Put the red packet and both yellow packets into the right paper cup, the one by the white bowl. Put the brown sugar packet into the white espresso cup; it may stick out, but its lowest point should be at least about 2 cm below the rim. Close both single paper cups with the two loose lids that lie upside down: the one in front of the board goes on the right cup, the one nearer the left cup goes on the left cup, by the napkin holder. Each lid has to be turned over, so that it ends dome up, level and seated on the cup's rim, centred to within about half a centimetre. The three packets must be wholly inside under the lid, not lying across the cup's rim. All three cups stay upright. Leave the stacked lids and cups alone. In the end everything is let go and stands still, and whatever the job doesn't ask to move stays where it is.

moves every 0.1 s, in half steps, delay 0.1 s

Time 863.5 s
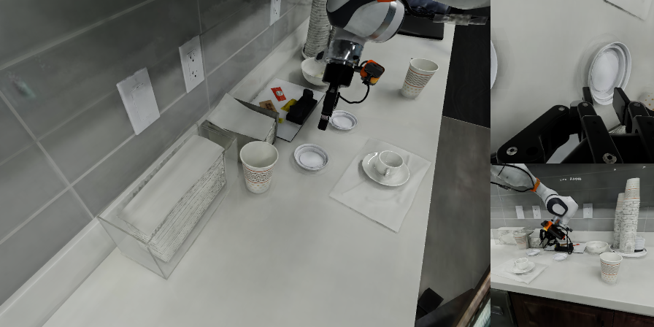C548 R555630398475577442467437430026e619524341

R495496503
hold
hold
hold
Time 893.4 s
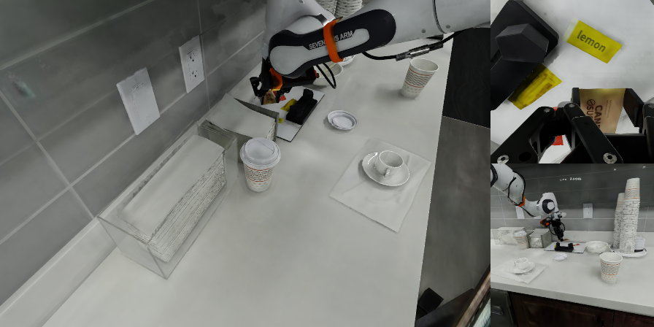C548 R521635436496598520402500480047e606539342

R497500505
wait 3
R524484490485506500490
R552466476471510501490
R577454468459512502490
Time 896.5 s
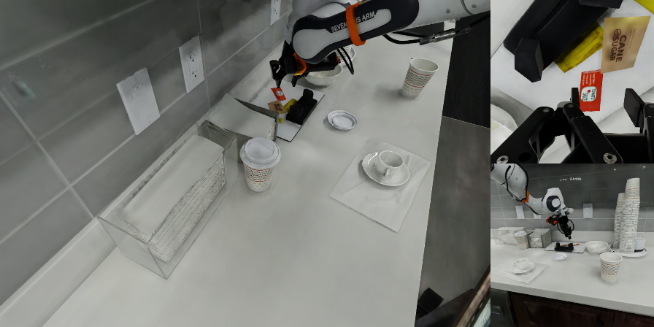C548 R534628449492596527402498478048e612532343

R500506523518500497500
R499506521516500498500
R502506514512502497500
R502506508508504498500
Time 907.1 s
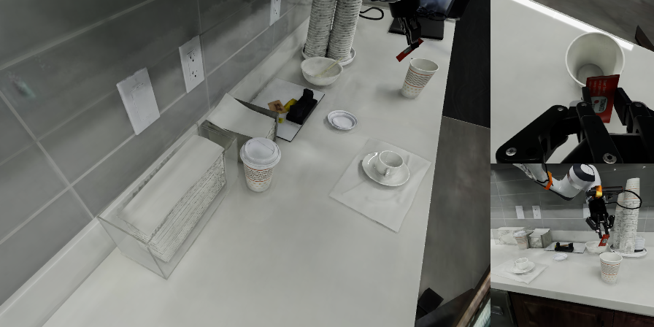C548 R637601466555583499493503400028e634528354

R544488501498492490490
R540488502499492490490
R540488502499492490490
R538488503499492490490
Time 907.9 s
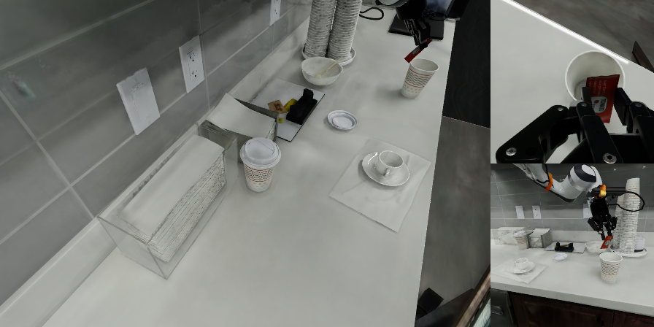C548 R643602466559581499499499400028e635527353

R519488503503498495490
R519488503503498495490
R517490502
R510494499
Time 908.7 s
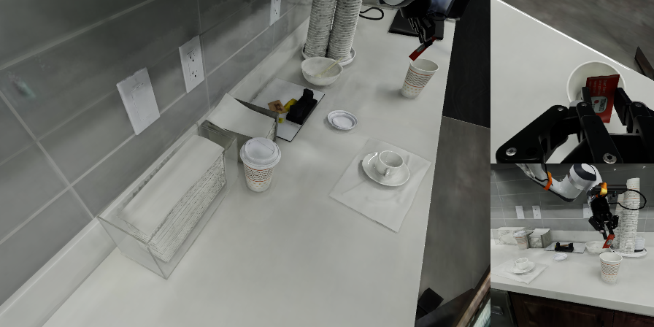C548 R646600466561579500500500400028e636526352

hold
R496500501
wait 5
R530504496
R560506491
R557508490
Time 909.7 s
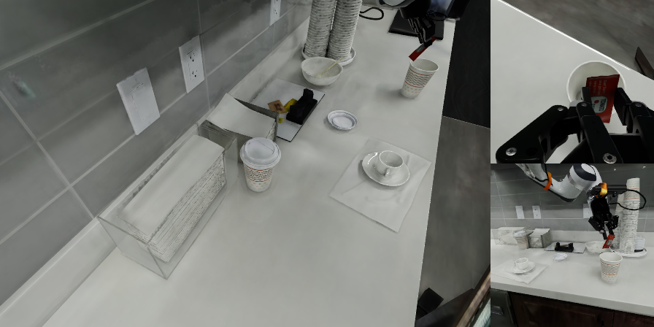C548 R646600466561579501500501400028e637525352

R554526486
R544542485
R528560487
R518568489
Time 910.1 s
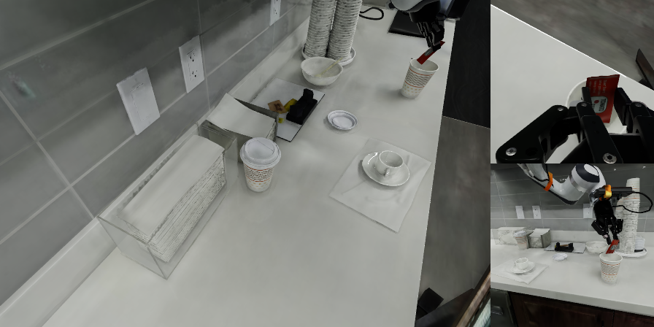C548 R654604466561580500500501400028e639524352

R510556491
R505548497
R506542500
R505540503
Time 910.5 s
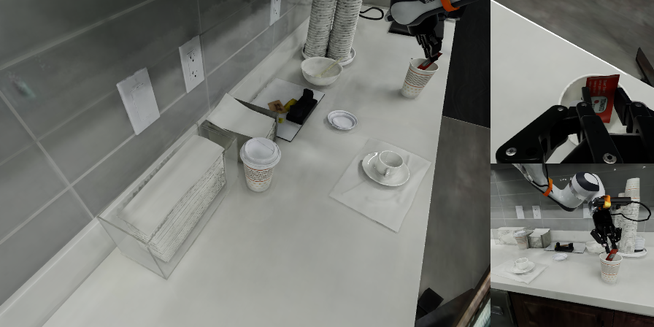C548 R655612464560580500501500400028e640524352

R505534503
R507530504
R507528504
R507526504
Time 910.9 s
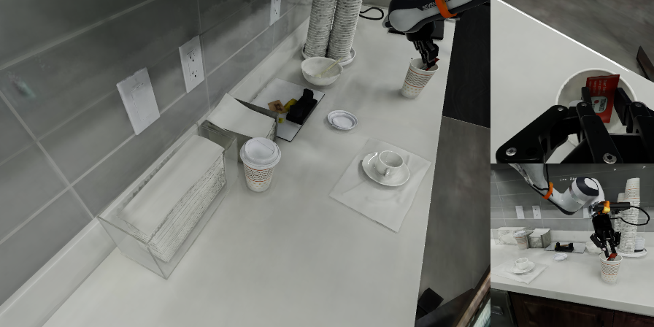C548 R655616464560580500501500400028e640525353

R507528504
R508528506
R508522506501502498514
R508516506501502498511
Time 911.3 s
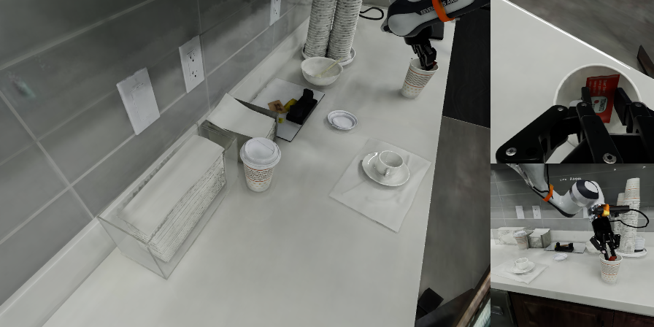C548 R655619464560580500501500400028e639525353

R508510506503502497511
R508506506
R508506506
R507506504
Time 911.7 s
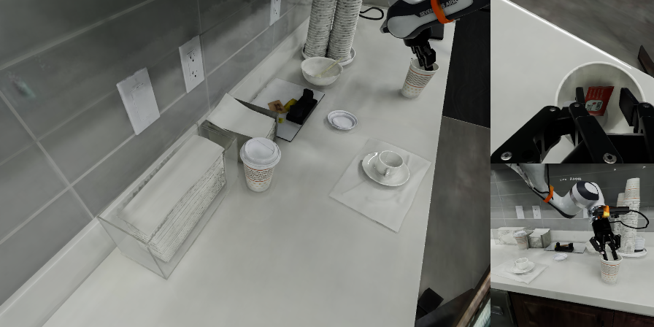C548 R655620464560580500501500400039e639526354

R505506503
hold
hold
hold
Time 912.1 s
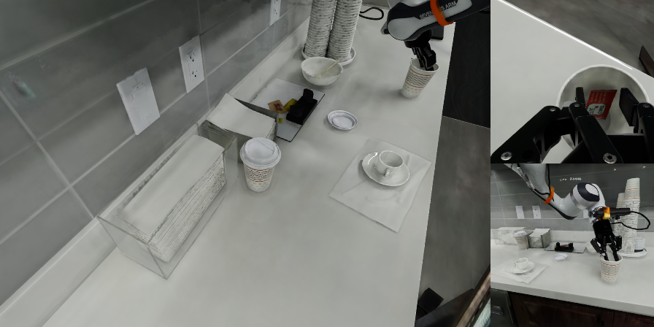C548 R656621465561579501500501400039e639526354

R498496500
hold
hold
hold
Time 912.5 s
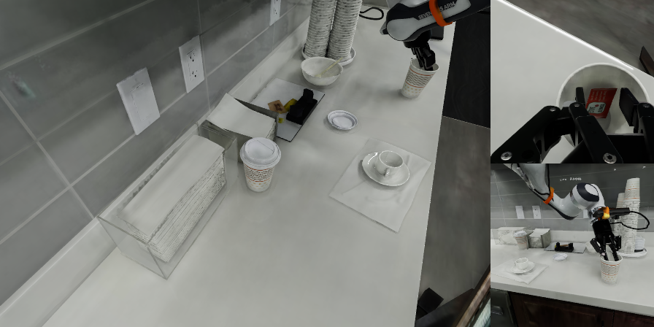C548 R656621465561579501500501400039e639526354

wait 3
R492466500
R483432498
R457426492501508506500
R432432482505516511500
R418454478504520516500
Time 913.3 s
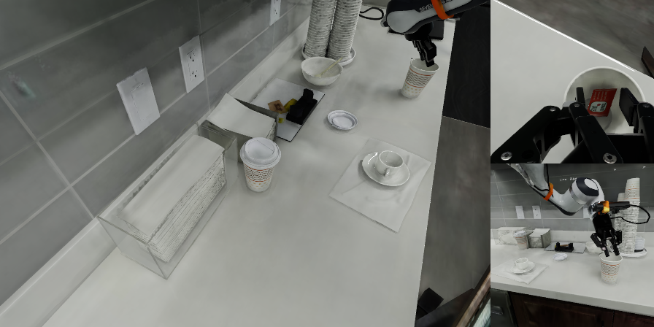C548 R653614466561579502499504400039e638525353

R406480472506524517505
R400496472507528519505
R400506474507528521505
R397510475507530521500
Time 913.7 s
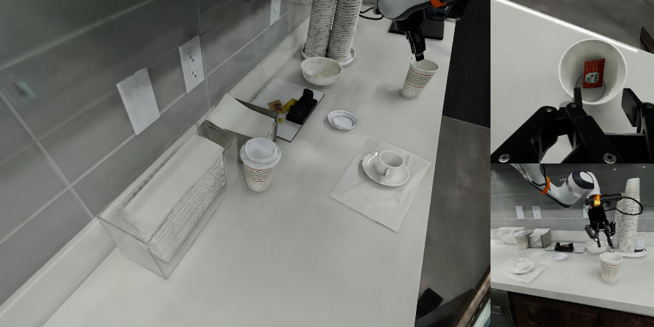C548 R641609463556583501488509401044e636524351

R395512477507530521500
R398514479507530521500
R396518479507530521505
R396520479507532521505
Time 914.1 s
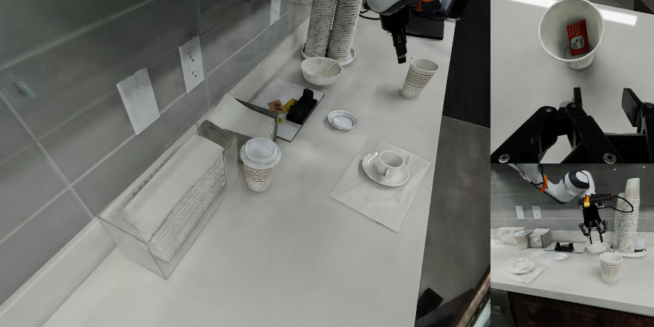C548 R626610461549587500475514404045e633525350

R396520481505532521500
R396520481505530521500
R394520482507530521500
R396520481507530521500
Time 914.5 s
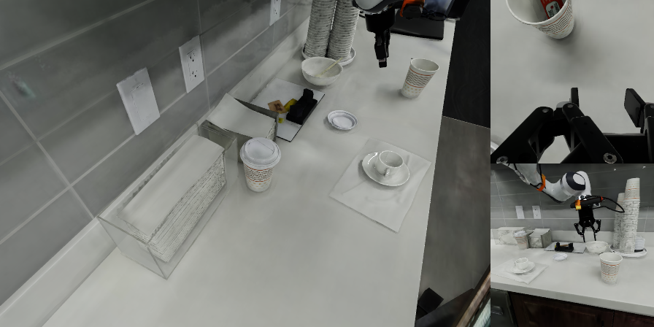C548 R612612458541591499460517410049e630527350

R394520482507530521506
R391522486509530520506
R394522488510528522500
R392524488510528522500
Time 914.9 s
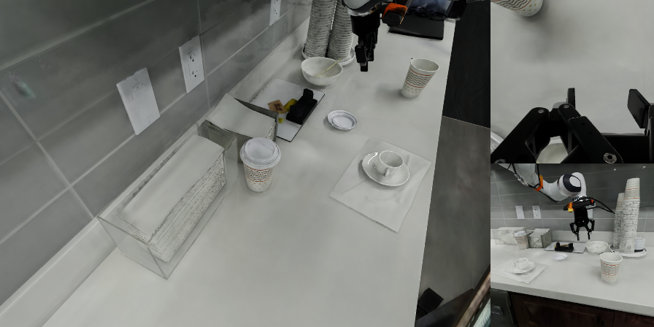C548 R598614455533594499446518418055e627528350

R392524488510530522500
R394522488510530522500
R393522486510530522505
R391524486508528523505
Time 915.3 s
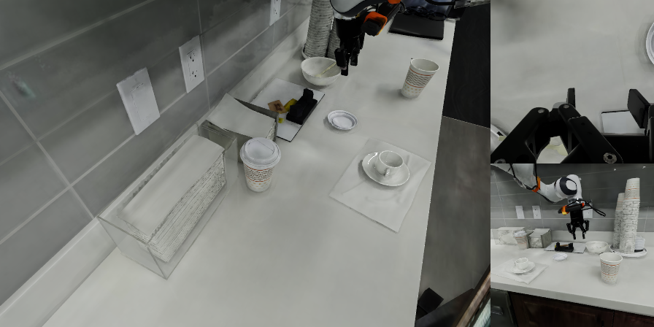C548 R584617453525597502434519427056e624529349

R395524485508528523500
R393524486507528521500
R393524486509530520500
R393522486509528520500
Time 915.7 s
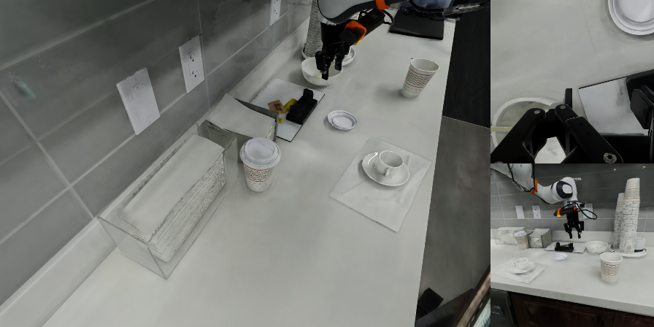C548 R570620451517598505423517438060e621530348

R393524486510528522500
R393524486508528523500
R397524485508528523500
R397522485507530521500
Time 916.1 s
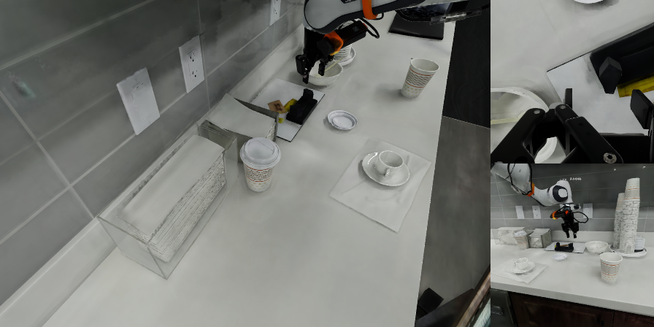C548 R555622449510599511414514450060e617532346

R398522487507530521500
R402520488507528519500
R426518492506520515500
R437516495503518514500
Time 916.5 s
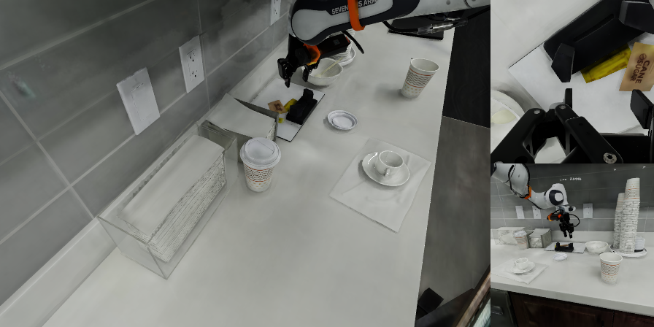C548 R541625446503599515408509462060e613534345

R446512499503516514500
R451510500503516512500
R455510501502514510500
R461510500502512508500
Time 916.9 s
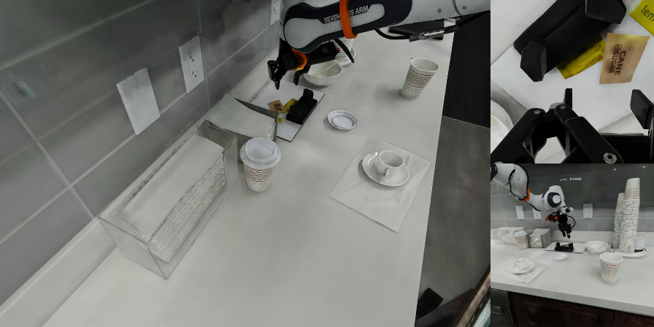C548 R534626445500598518405505470060e610536344

R465510501500510508500
R469510500500508508500
R471508501500508508500
R471508501500508508500
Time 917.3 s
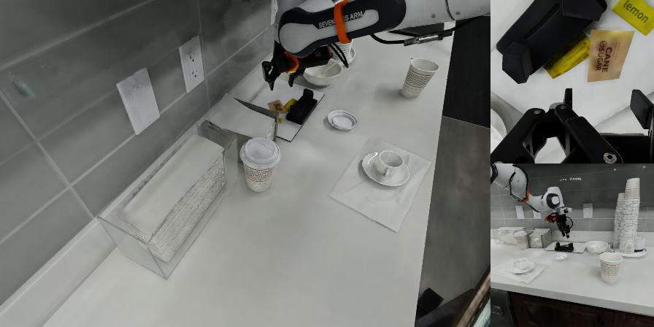C548 R530627445498598520404504474060e609538344

R473508501500506506500
R480506501499504504500
R484506502
R488506503
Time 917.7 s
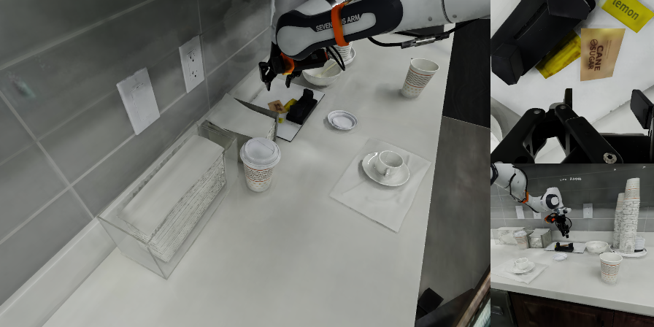C548 R527627445497598521403502475060e608538343

R490506502
R490504502
R490504502
R492504502
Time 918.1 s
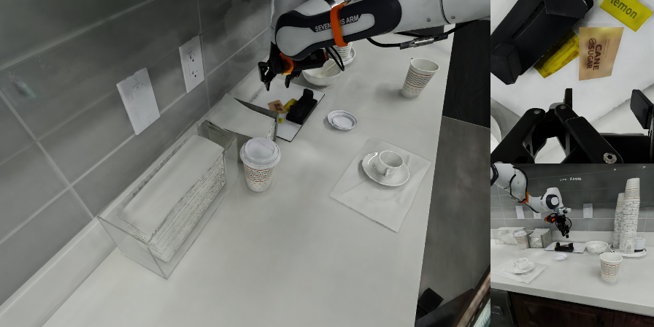C548 R527628445497598521403502476060e608539344

R496504499
hold
hold
hold
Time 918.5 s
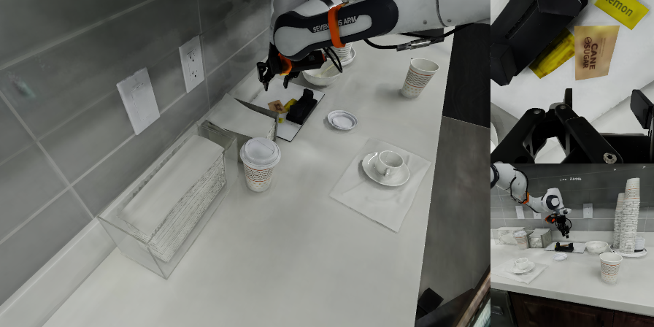C548 R526628445496598521403501477060e607540344

R503498497
R503498497
R503500497
hold
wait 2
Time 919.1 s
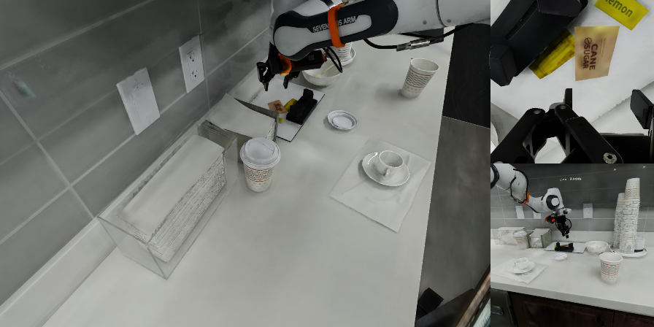C548 R526628445496598521403501477060e607541344

hold
R501524506
R501548512
R500550515
R497556519
R494552524
R492546525
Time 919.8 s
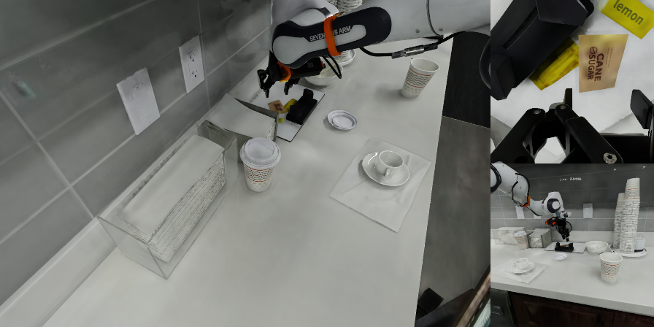C548 R527635445498598519403502477060e606544345

R492542525503500505500
R491530523503500505500
R491524521503500505500
R492522518503498505500
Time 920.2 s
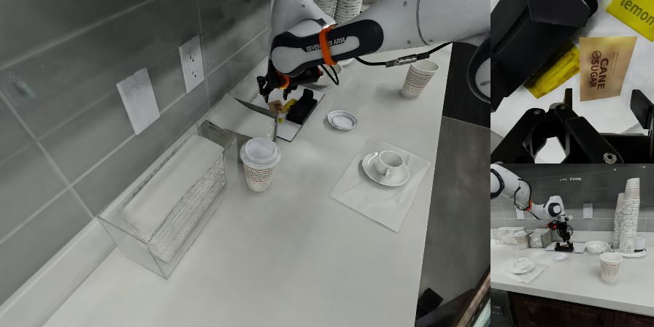C548 R527641446498598519403503477060e605548346

R492520517501498506500
R493522514501498506500
R493522514501498506500
R493518514503498505500
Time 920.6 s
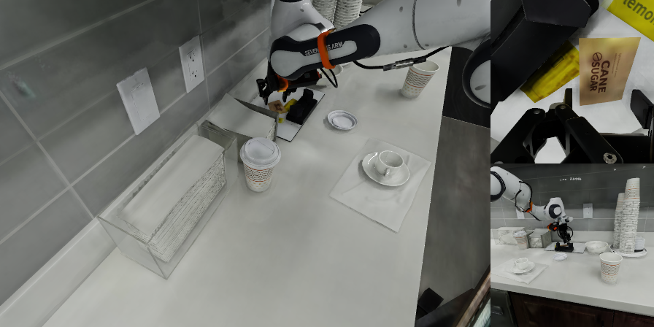C548 R527643447498598519403502477060e605549347

R493516514503498505500
R493512512
R495508512
R495508512501500504460
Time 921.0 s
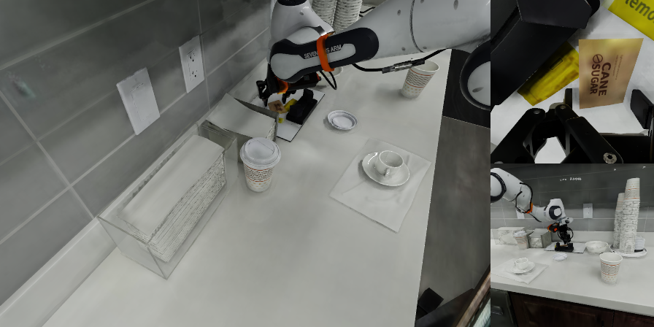C548 R527645447498598520403502477060e605550347

R495508512501500504460
R497510511501500504460
R500512508501500504460
R502514508500500502460
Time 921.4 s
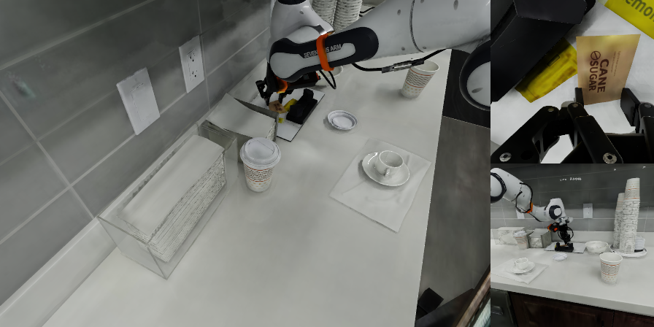C548 R526644448497598520403501477041e605551347

R501514506500498502460
R499514504500498502460
R499514502
R500514500
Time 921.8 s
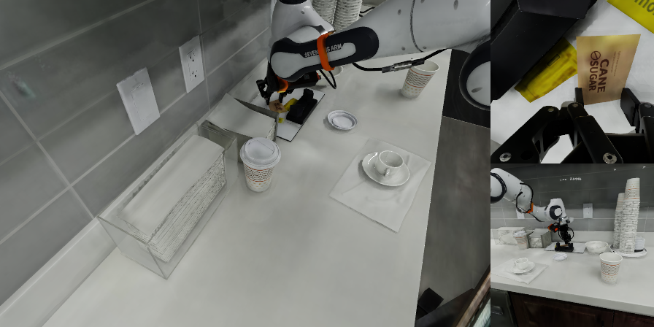C548 R526644449496598520403501477041e605551348

R500514500
R500514498
R500514498
R500514498
R500514498
R500514498
R500512498
R500512498
R500512498
R500514498
R500512498
R500512498
R500512498
R500512498
R500512498
R500498498
R498482500500496500490
R491478513502482500490
R484474525502470501490
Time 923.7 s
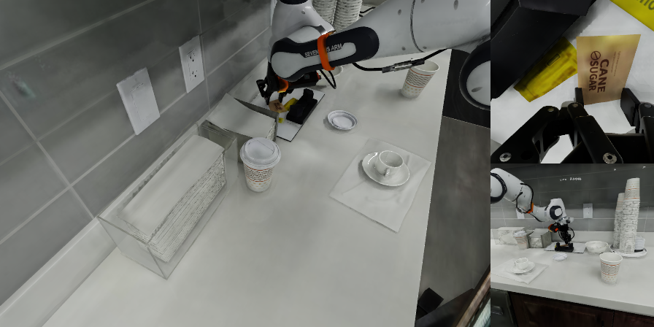C548 R526644449495598521403501476041e605551348

R478476535502460501490
R474476537505456503490
R478476528502468501490
R479478524502470501490
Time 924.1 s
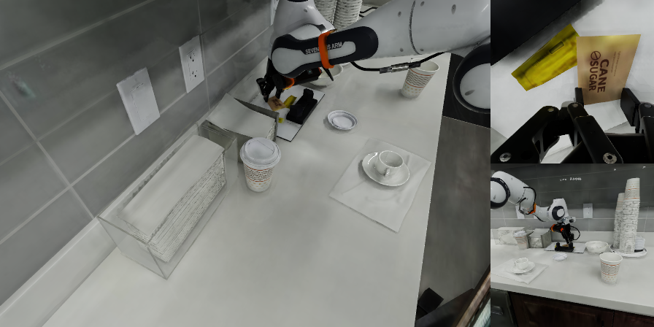C548 R524643454490597521409500458041e606556351

R478480518502470500490
R477480516502470500490
R482482511502478500490
R484486508500484500490
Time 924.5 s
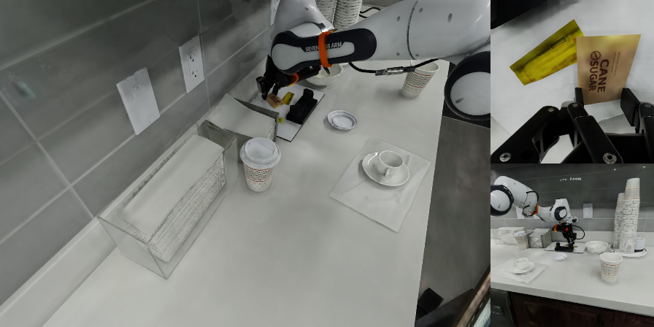C548 R522643457487597521416500446041e607561353

R486492503500486500490
R486498503500486500490
R488502501500488498490
R491502498500492498520
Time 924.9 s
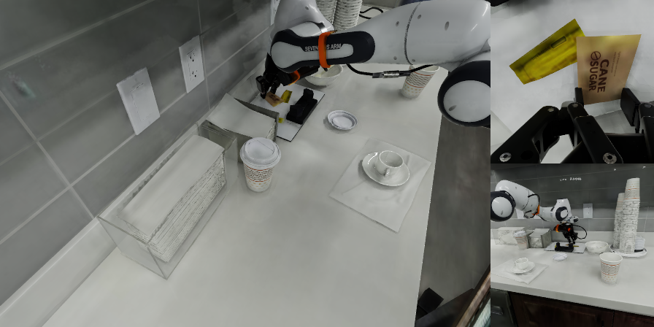C548 R521643459485597520420500440041e607566354

R493500496500494498520e496520499
R495500495500496498520
R494496491500498498514
R491492488498498499505
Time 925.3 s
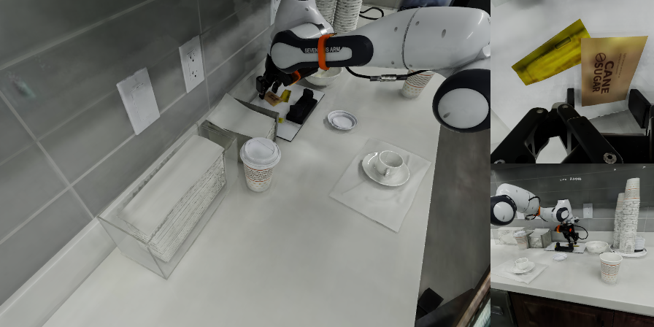C548 R521644460485597521421501438059e607569354

R490490486
R490490486
R491490490
R494490493
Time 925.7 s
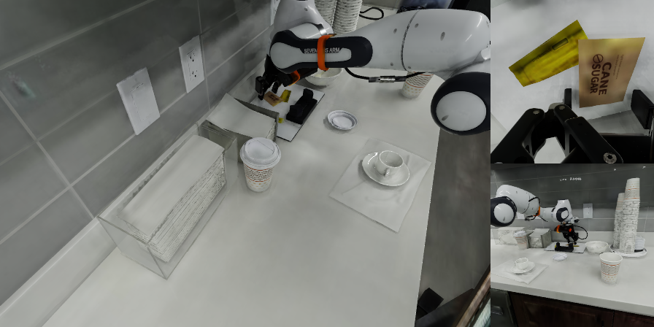C548 R521645459485597519422500438061e607571354

R498490500e500488498
R503490505e502486500
R506492507e502484501
R506494507
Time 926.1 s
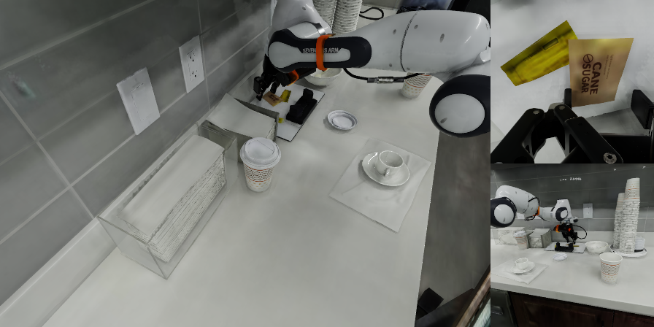C548 R519644458485597519422500438061e607571354

R505496505
R505498505e502484501
R505500503e502484501
Re502484500
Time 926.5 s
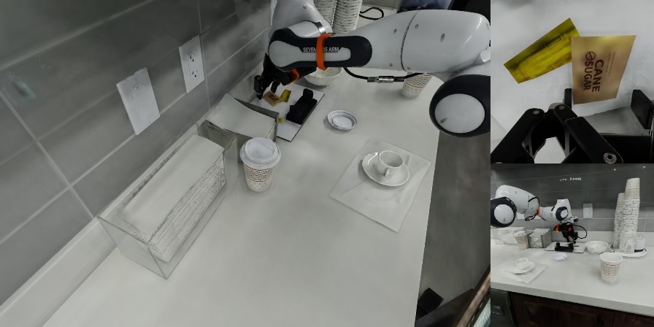C548 R520643458485597519422500438061e607571354

Re502484500
Re500484500
Re500484500
R506476492502500501500e504422493
R513452484e511378487
R525440469507500504500
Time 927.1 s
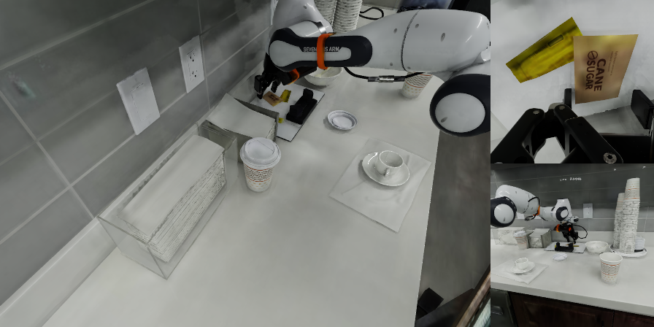C548 R520643459484597520422500438061e607569354

R534442456507500502500
R555442432507500504500
R574444409510500506505
R593450388510500506505
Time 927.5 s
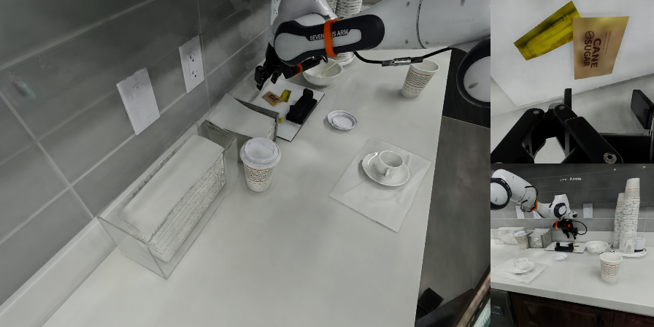C548 R519631460478593528422500438062e609552351

R597500380
R596550383491502490500
R577568404491502490500
R547536441497502495500
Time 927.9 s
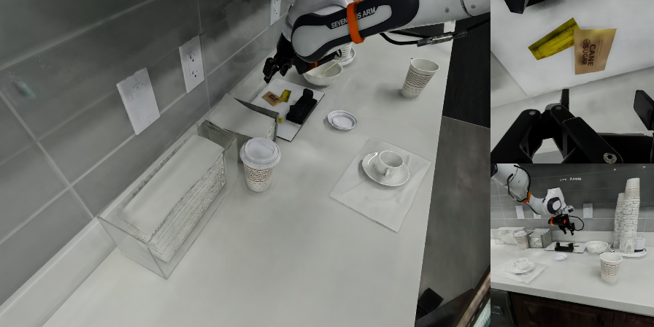C548 R526625451476592530422500437066e614533345

R526506464
R516490475
R510486481
R510494481
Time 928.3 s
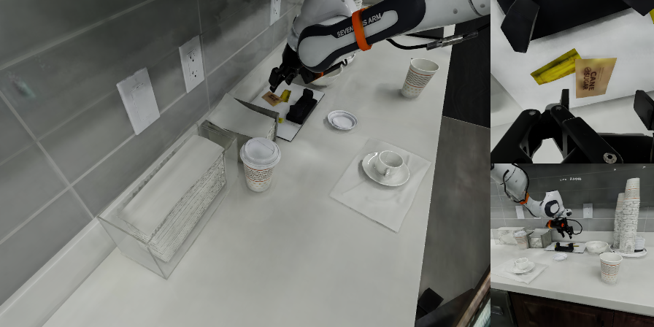C548 R529628448477593529422500437066e616530344

R508504483
R507512488
R503512495
R500508502
